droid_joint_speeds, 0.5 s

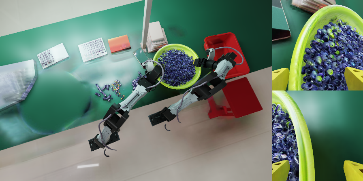R joints -69 130 106 -59 -43 -48, 273 -621 84, 67 16 -72, -17 -91 -37, 67. L joints -62 129 103 -13 -13 -59, 326 -295 123, 57 -56 -61, -15 -80 59, 68. Camera 65 -40 956, 19 -8 -98, -37 -93 0

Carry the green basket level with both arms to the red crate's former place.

[0.02, -0.01, 0.02, 0.00, 0.04, -0.02, 0.28, 0.01, -0.05, 0.04, 0.01, 0.08, -0.03, 0.28]
